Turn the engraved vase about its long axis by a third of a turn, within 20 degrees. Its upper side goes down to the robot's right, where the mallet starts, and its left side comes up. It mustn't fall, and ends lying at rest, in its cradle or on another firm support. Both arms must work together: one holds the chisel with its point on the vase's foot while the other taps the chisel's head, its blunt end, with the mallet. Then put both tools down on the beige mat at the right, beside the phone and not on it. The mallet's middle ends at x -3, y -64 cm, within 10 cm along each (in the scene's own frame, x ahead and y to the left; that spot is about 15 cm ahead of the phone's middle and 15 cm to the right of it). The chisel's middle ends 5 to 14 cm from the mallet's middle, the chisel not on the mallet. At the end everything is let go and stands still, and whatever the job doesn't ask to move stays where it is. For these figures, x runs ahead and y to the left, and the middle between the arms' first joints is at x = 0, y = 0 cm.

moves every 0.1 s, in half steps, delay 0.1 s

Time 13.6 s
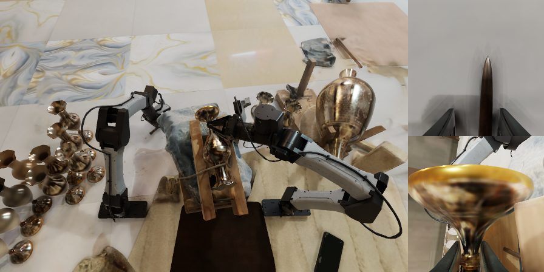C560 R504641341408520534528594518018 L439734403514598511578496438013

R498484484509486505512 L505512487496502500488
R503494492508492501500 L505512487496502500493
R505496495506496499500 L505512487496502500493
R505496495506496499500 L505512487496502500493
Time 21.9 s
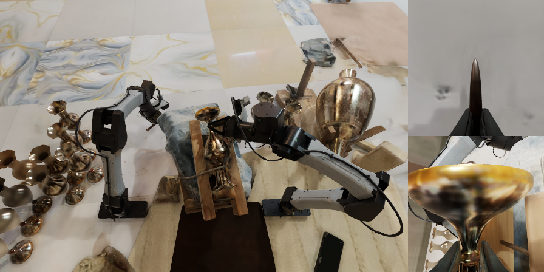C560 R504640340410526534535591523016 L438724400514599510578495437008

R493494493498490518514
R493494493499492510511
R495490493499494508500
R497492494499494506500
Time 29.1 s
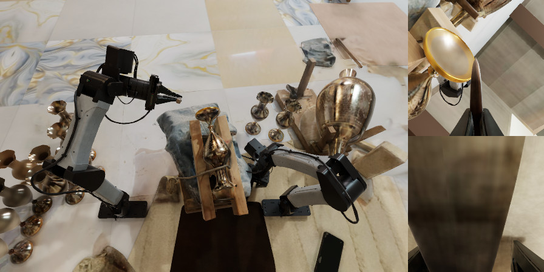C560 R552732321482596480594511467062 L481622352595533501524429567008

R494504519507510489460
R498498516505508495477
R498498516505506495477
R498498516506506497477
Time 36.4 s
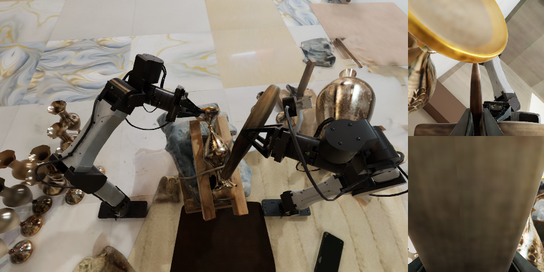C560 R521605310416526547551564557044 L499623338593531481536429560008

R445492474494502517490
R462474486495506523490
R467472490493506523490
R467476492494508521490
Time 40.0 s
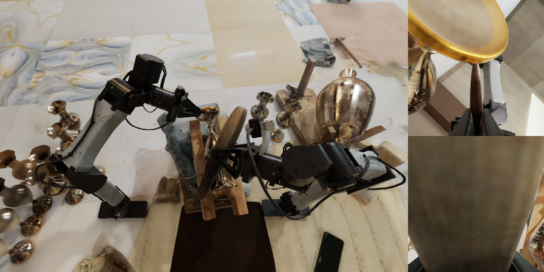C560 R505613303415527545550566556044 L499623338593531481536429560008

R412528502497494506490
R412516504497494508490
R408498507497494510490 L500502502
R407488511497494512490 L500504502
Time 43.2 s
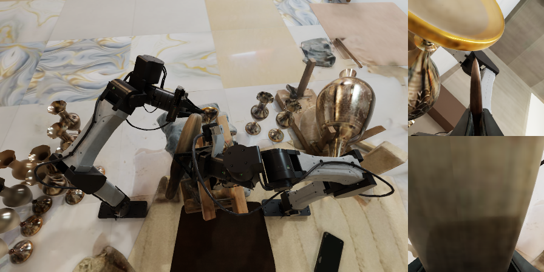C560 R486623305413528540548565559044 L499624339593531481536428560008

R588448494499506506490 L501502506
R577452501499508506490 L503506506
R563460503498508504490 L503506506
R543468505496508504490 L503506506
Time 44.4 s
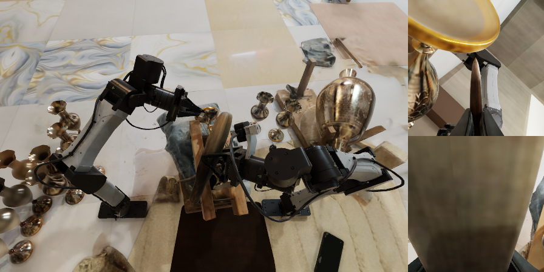C560 R502615301413528541548565558044 L499624340593531483535428560008

R527472509497504508490
R523474509497504508490
R521474508497504508490
R517476508497504508490
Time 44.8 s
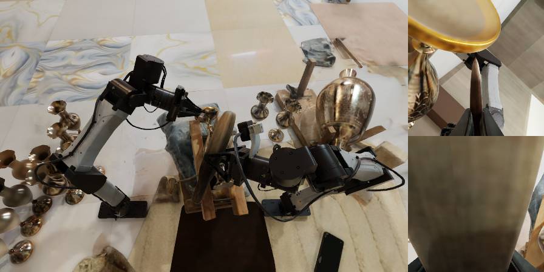C560 R503614301413528541548565558044 L499624339593531483535428560008

R517476506497504508490
R515478506499504508490
R513480505499504506490
R506488503
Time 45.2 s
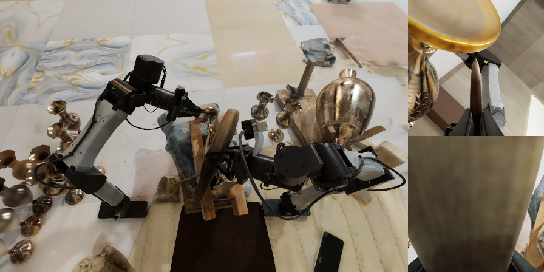C560 R505612302413526542547567557044 L499624339593531483535428560008

hold
R496506498
R494510497
R494510497
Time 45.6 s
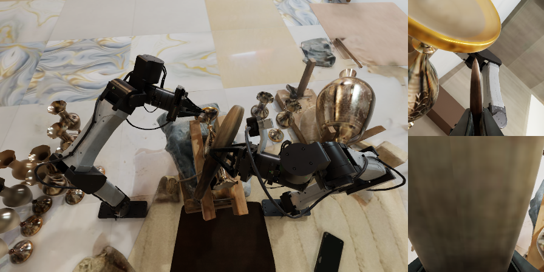C560 R506610303413524543547569556044 L499624339593531483535428560008

R494510497
R494510499
R494508499
R494508499
R494508499
R498506498
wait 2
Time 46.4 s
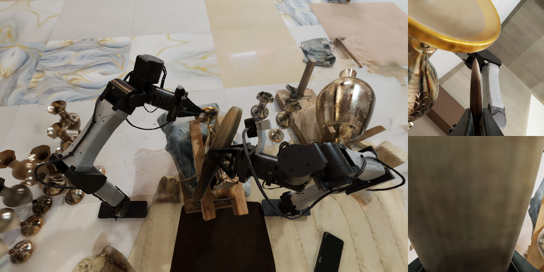C560 R505611302413525543547568556044 L499624339593531483535428560008

hold
hold
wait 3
R509484525498500504490
R516470548495500507490
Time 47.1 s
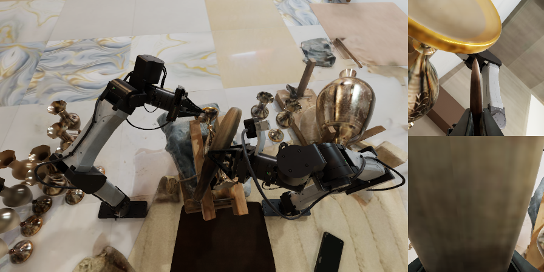C560 R505611302413526542547568556044 L499624339593531483535428560008

R528452565495500511490
R540434564498498516490
R544422551498492520490
R549420543502490520490
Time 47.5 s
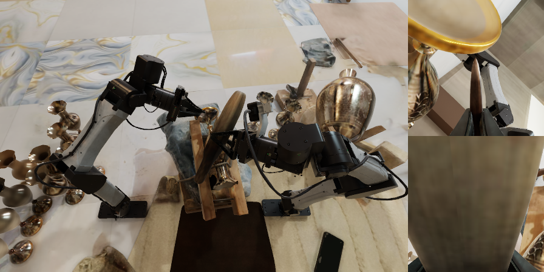C560 R510606317415523548548571551044 L499624339593531483535428560008

R551420538504488520490
R550424530506488519490
R554436530510490515490 L499494494
R558444529513494511490 L499488488
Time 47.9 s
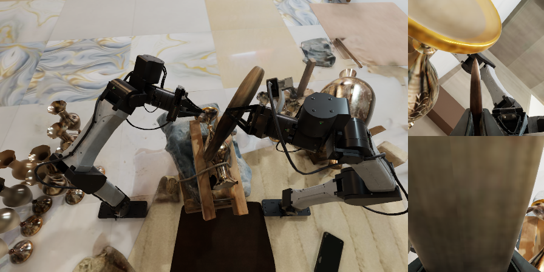C560 R517598326415517550545574550044 L499624339593531483535428560008

R560450529515496508490 L498484484
R560462531514500502490 L505472473508500501493
R561472535516504498490 L512458462518498500493
R559482535515506494490 L517450456524496499493
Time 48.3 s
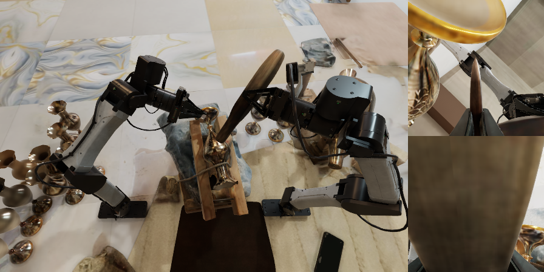C560 R528595336420515558549572549044 L501622336593532481537427557008

R556494534513508492490 L526458465532492500493
R554500534511510491490 L531462476538486500493
R554506532509512489490 L538460483544484497493
R552518534506514485490 L543458491549482492493
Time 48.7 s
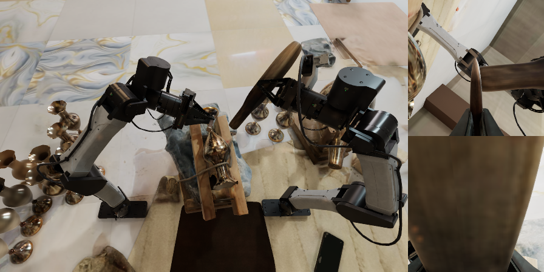C560 R540597346430518569560567543044 L508616326593534487536418543008

R553528536502514484490 L544452499551480488493
R553534538500516482490 L542446501553478486493
R555534536498516482490 L540436501552476482493
R554534532498514482490 L538430500552476480493
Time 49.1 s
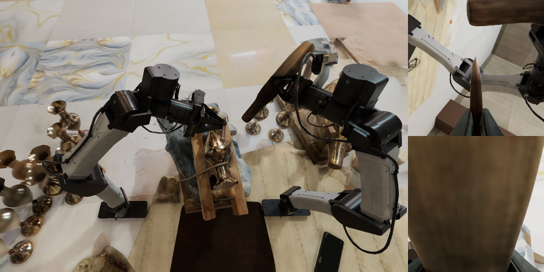C560 R550602353442526577571562533044 L515612321594533496533410528008

R558536527496516484490 L540430499552476478493
R557538525496516484490 L542432501554476478493
R559538519494514485490 L549442504556474479493
R561536519492516485490 L551448506558474483493
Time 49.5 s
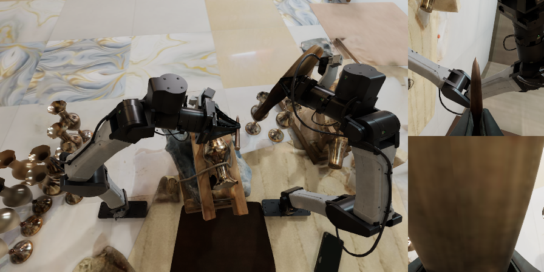C560 R561610359456535583580557518044 L523607316596526506526404509008

R562536517492516487490 L554460510561474487493
R558540513490514487490 L554470514561476491493
R560544511488514487490 L548484518558478495493
R561544505489514489490 L547492523556480499493
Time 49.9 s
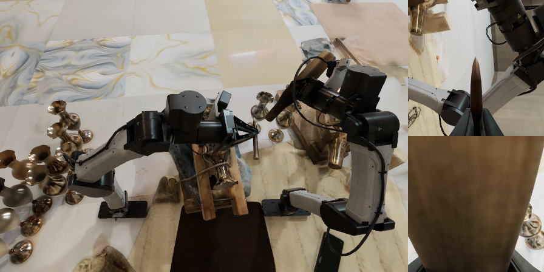C560 R573618363472544585585552502044 L534608313596523517525404486008

R563544501489514489490 L543502523553482502493
R562544497487516489490 L543512523549484506493
R560542493487514491490 L541520521545486509493
R559542491485514492490 L541528521544488511493
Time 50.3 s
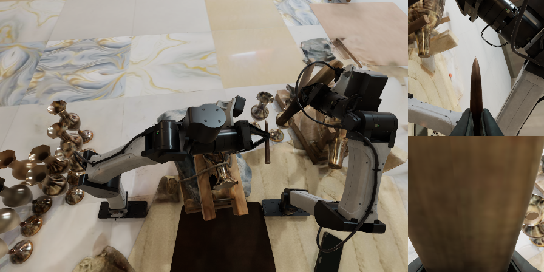C560 R586626363486553584587547485044 L541613313594523525531411467008

R561546487485516494490 L541534521544490513493
R558546483483514494490 L541536519544492515493
R558550479483514496490 L538538518544492515493
R557548475483514496490 L538538516542494515493
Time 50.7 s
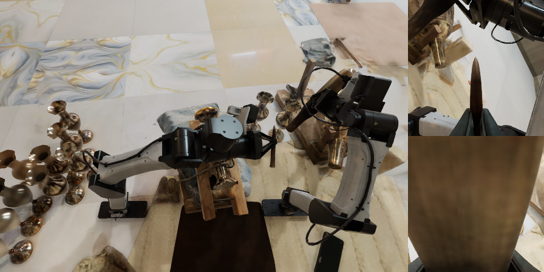C560 R598634361500561579586541469044 L548622314591527530539422452008

R553550472482514498490 L536540514542494517493
R551548470482514500490 L536540514542494517493
R551548468482514500490 L536542512542494517493
R552550464480516502490 L534544512543496519493
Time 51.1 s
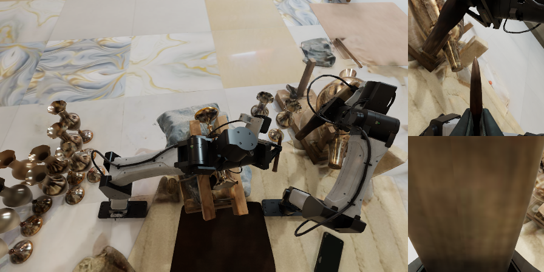C560 R609643357510570571581536453044 L554631313588532534547436439008

R549550458480516504490 L522526514534494512493
R547552454478516505490 L510506515523494505493
R543554455479516507490 L500490516516494498493
R541554453479516509490 L498480516511494495493
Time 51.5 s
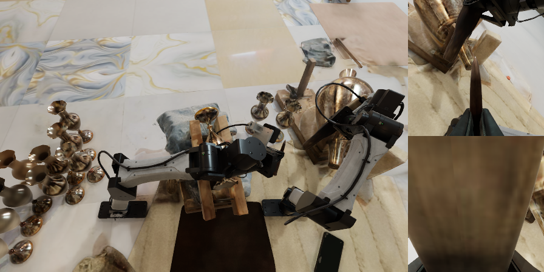C560 R619651350518577561573531439044 L557636313587534537550446432008

R542556449477516511490 L498482514509494495493
R542556449477516511490 L496476515507494495493
R538560445477516513490 L495478513505494495493
R536562443478516517490 L495482509504496496493
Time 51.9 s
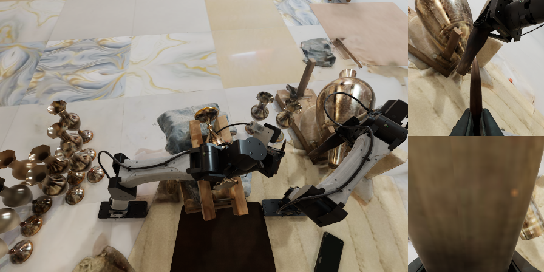C560 R628659342523584549563526427044 L557636314586533539551448431008

R531560442478516519490 L497482506
R529560440478516521490 L496484504
R525562439479516523490 L496488502
R523562439479516525490 L498490500
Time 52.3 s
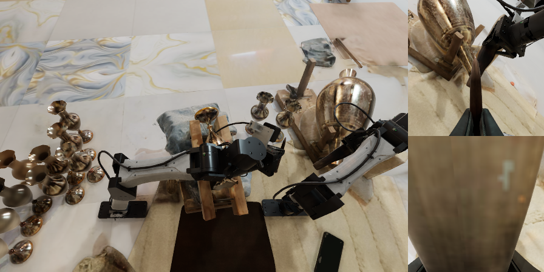C560 R635668333523590537551521417044 L557636315586532540551449431008

R519562437479514527490 L498490498
R519562437481514528490 L498492500
R515562438481514528490 L498496500
R515564440481514530490
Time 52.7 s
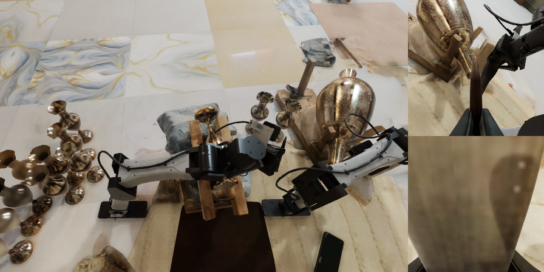C560 R642677323518595525539516409044 L557634315586531540551448431008

R516566444484512532490
R518564446484512532490
R523566453486510532490
R525568459485506530490
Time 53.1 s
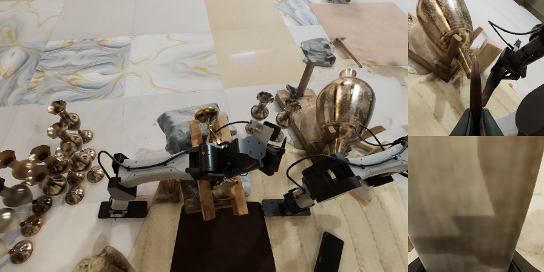C560 R648687314507599514528512405044 L557634315586531540551448431008

R526568463487506530490
R524570465487504528490
R522570465487504528490
R518566468489504527490
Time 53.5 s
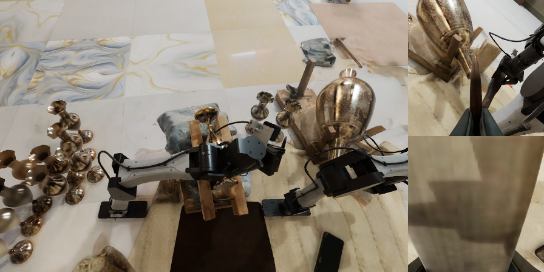C560 R656699309498600507524507403044 L557634315586531540551448431008

R507548475493502523490
R500538480494502521490
R494528483496500519490
R492530483496500519490
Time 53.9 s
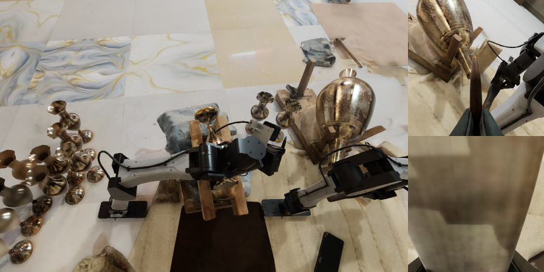C560 R660707306493600503522504403044 L557634315586531540551448431008

R488528483496502521490
R486522486498502518490
R482518486498502518490
R480516486498500518490
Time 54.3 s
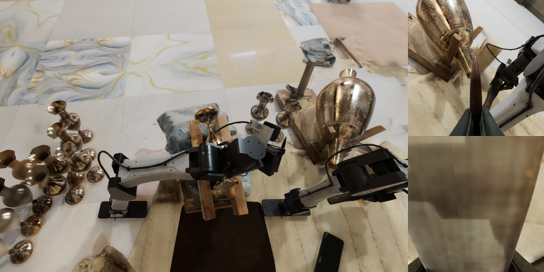C560 R663711305491600501521503402044 L557634315586531540551448431008

R478516486498500520490
R478516488498500520490
R477514489498502520490
R477508491500502518490
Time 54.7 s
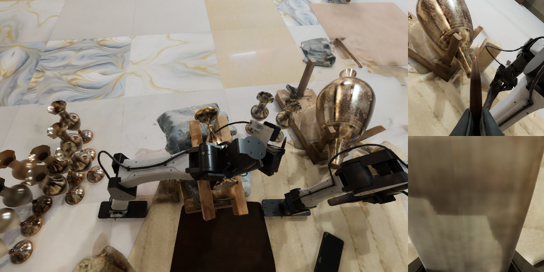C560 R664714304489599499521502402044 L557634315586531540551448431008

R475502491500502518490
R473498493500500518490
R471498493500500518490
R471498493502500518490
R471496495502500516490
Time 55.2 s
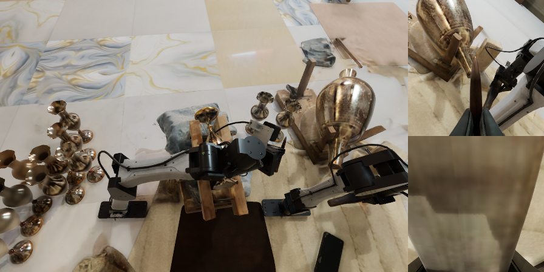C560 R664715303489599499521501402044 L557634315586531540551448431008

R471496495502500516490
R474494499502500514490
R478496501501500512490
R482496500501500510490
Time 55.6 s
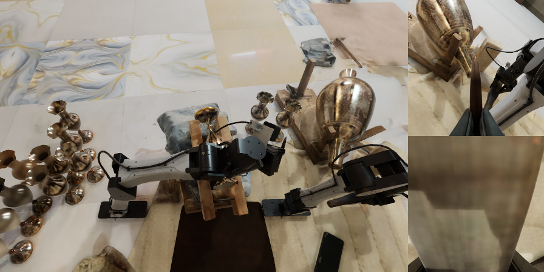C560 R662715302484599498521502402044 L557634315586531540551448431008

R488498501501500506490
R494500501
R498500502
hold
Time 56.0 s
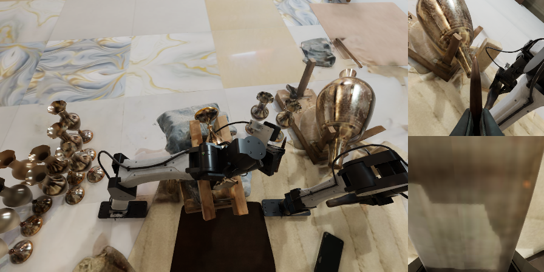C560 R661714302482598498521502402044 L557634315586531540551448431008

hold
R507528493498502504490
R511552487495502507490
R516566480493502509490
R518562482493502505490
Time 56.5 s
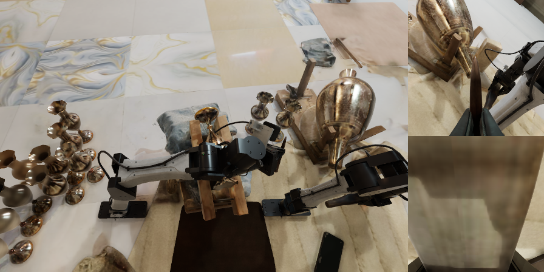C560 R661720301477597498519503402044 L557634315586531540550448431008

R512552484
R509542489
R503538490
R497536490
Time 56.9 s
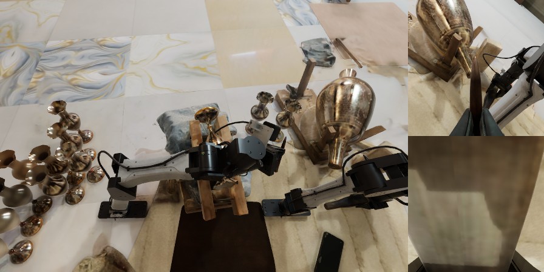C560 R663726301476597498519503402044 L557634315586531540550448431008

R495534491
R495532489
R495532491
R495532489
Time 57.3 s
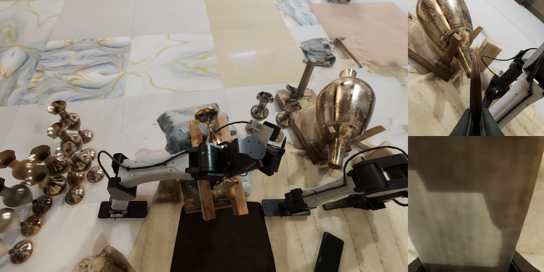C560 R663729301477597498519503402044 L557634315586531540550448431008

R493528491
R495522491
R493516491
R493514491
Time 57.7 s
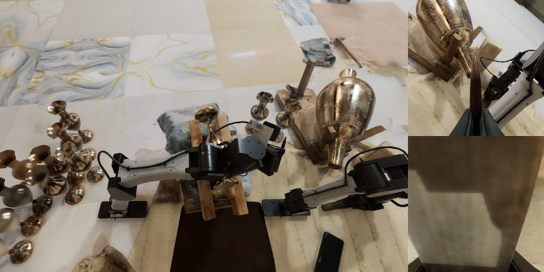C560 R663731301477597498519503402044 L557634315586531540550448431008

R491512491
R491512491
R491510491
R497506494
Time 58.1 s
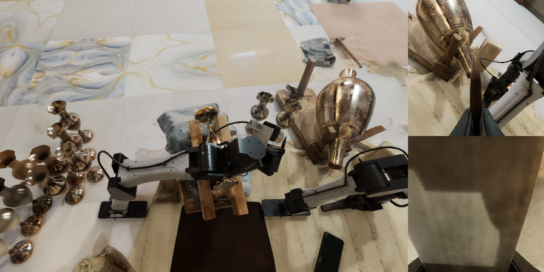C560 R662732300476597497519501402044 L557634315586531540550448431008

R500504496
R500504496
R500502496
R498502496
R500502496
R500502498
R500502498
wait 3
R498502498498500500519
R498502498498500500519
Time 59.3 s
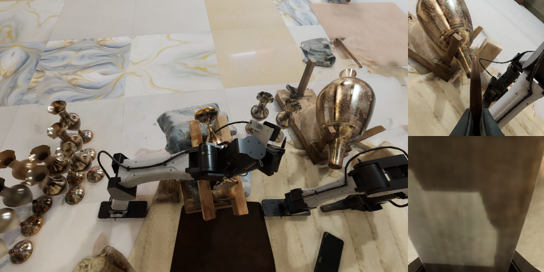C560 R662732299477597496519501402046 L557634315586531540550448431008

R500502498500500500516
R505498505
R505496507
R505496509
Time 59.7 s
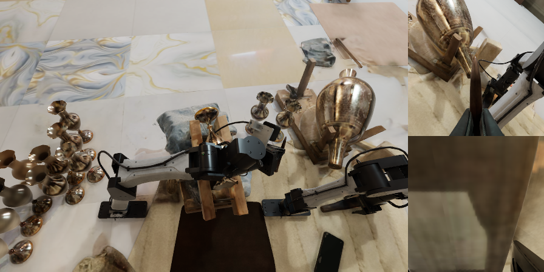C560 R662733298476597494520499402062 L557634315586531540550448431008

R513470511
R520442512
R518418512507500495500
R502406514509500495500
R478400515511500493500
